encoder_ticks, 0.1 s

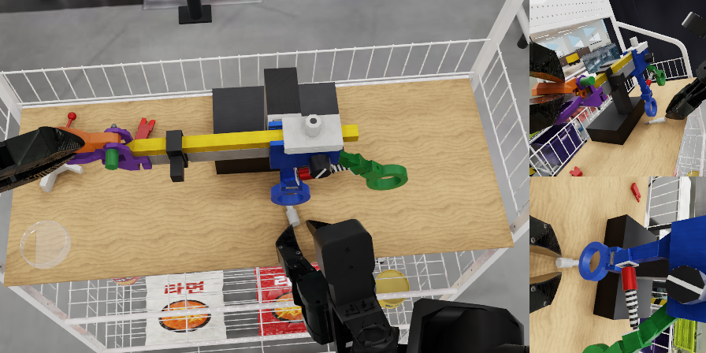R joints -57 -33 108 -102 -86 -11 -59, 507 -30 40, 80 17 -58, 20 -98 0, 18. L joints -32 61 -32 -84 -55 -52 2, 540 210 239, 50 -79 -35, 12 46 -88, 13. Camera 239 38 774, 43 -3 -90, -8 -100 0
1394,1667,3275,893,1065,1926,1379,18,1679,2745,1678,1090,1426,1462,2076,13

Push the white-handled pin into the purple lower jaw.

1399,1682,3271,922,1058,1924,1394,18,1679,2745,1678,1090,1426,1462,2076,0
